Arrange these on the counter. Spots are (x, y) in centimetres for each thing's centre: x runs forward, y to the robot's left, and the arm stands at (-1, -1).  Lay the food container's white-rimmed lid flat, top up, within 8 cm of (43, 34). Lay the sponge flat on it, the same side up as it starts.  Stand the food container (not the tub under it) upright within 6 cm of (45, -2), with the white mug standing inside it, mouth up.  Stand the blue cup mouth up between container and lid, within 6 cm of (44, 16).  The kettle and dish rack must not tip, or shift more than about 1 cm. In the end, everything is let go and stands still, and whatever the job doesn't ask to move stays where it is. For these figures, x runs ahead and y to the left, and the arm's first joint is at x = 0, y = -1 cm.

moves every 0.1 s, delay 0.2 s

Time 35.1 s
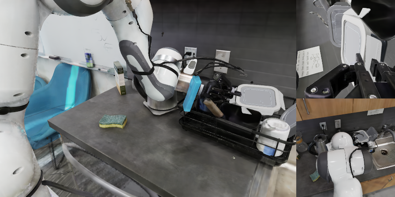C527 R576588413593524474482595526017e458496357

R500482504
R500464509
R496442510494500504490
R493427510488500508490
R478426509486502511490
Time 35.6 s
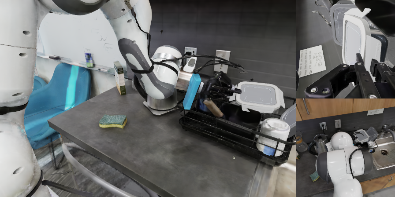C527 R576584414594523475484595526017e456494355

R466432511487503511490
R456455511491504509490
R451475511494505507490
R450492509495506507490
R463502504496505506490
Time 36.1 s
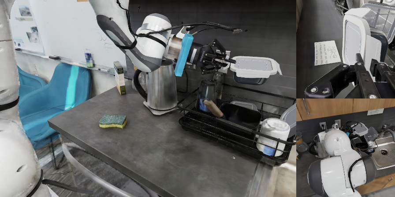C527 R568559417592525470478597514017e446488349

R463504503497505506490
R461504502499505505490
R454502503499506505490
R461501503500505505490
R459501503500505505490
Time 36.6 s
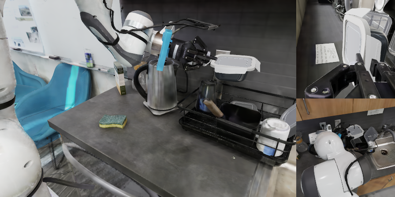C527 R552557421590526464477597512017e440486350

R458503503501506505490
R453504503501506505490
R461504503501505504490
R460506503501505504490
R458508501501506505490
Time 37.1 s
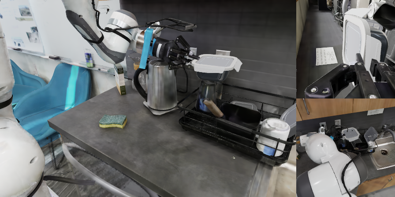C527 R537556424587526459477597512017e437486351

R453510501502507505490
R461509502501506505490
R460512502501506505490
R458515501501506506490
R453519501502507506490
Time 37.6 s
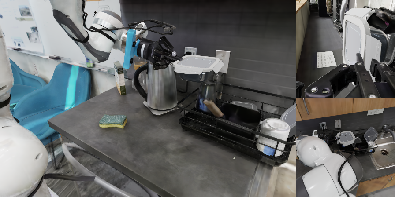C527 R522556425585526455478597514017e434486352

R462518502501506506490
R461520501501506506490
R460524501501507506490
R455528500501508507490
R463526502501507506490
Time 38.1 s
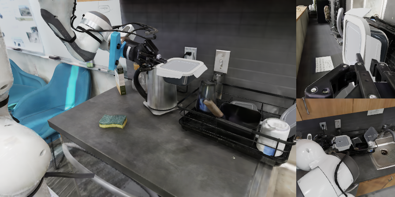C527 R508559424583527451478596516017e431486353

R462527502501507507490
R461529502501508507490
R456532501501509507490
R463527503500507507490
R463531504500507507490
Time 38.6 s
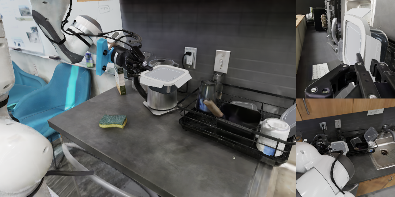C527 R495565423579529446478595520017e430487356

R463535504501507507490
R460540504501508508490
R467534505500507507490
R471539505499506507490
R475545505499506507490
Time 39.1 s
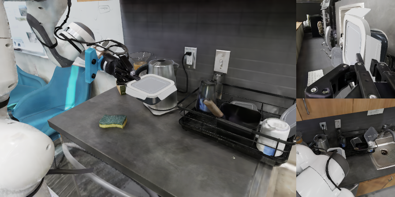C527 R484572422576531444477595522017e429488359

R475552504500507507490
R479544505500506507490
R483548506500505507490
R485551507500504507490
R486554506500504507490
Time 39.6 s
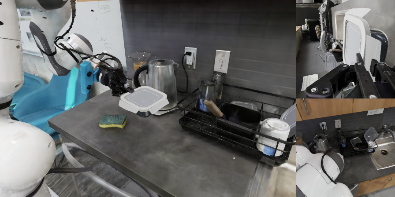C527 R477585420575531441478595522017e430492366

R487548506500504507490
R489545506500504506490
R491540507500504506490
R492536508500504506490
R493532508500503506490
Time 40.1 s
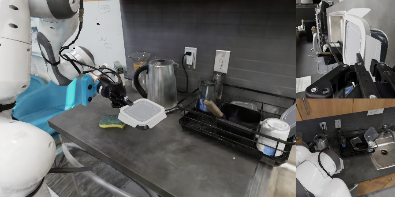C527 R475599420574532441477595523017e432497372

R493529508500503505490
R493526508500503505490
R493524509500503505490
R494523509500503505490
R494522509500503505490
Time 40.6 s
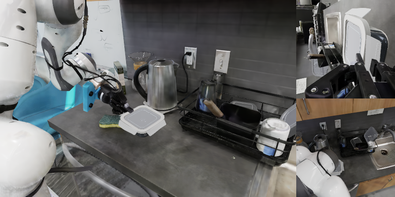C527 R475606420573533440477595523017e434500376

R494522509500502505490
R494520509500502505490
R494517509500502504490
R495515509500502504490
R495513509500502504490
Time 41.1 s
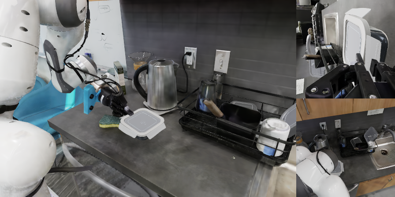C527 R475609420573533440476594523017e434501377

R495513509500502504490
R495513509500502504490
R496512507500502504490
R496509504499502504490
R497505501499502503490
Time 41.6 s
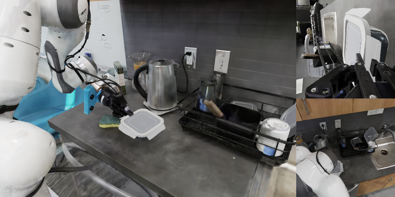C527 R474611421573534440475594524017e434502379

R497501498499502502490
R497499498
R497499497
R497499497
R498500497
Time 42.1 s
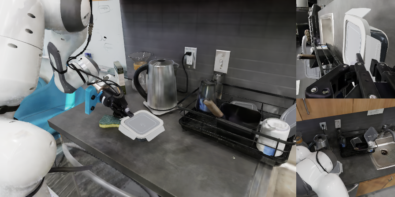C527 R474612423571535439474594524017e435504380

R499500498
R500500498
hold
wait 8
R500499498500500500518
R500499499500500500518
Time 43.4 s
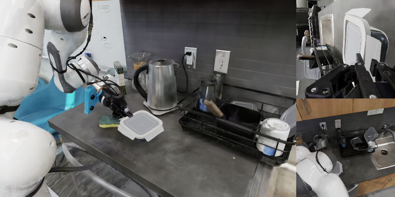C527 R473612422570535438474594524017e435504380

R500499499500499500518
R501499500500499500510
R502498501
R502497502
R500498505501501500500
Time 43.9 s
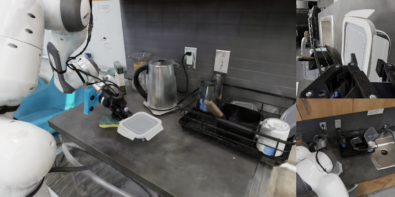C527 R473613421570535438473594523035e435504380

R499499507501502500500
R497500510501504501500
R496502512501505501500
R495503513501506501500
R495505512500506501500
R496505510499505500500
R496506508499504500500
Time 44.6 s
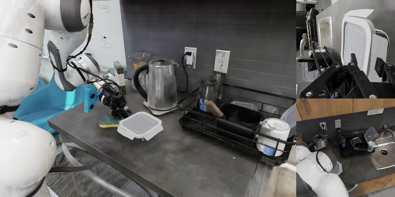C527 R472612423568538437473593526035e435504381

R497505506498503499500
R497505505498502499500
R497504505498502499500
R497504505498502499500
R497504505
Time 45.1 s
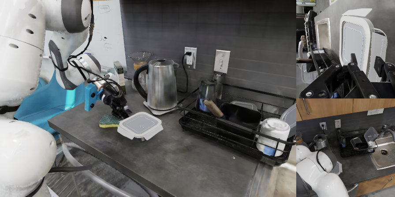C527 R472613424566539436472592527035e435505381

R498504504
R499502503
hold
hold
R500498499
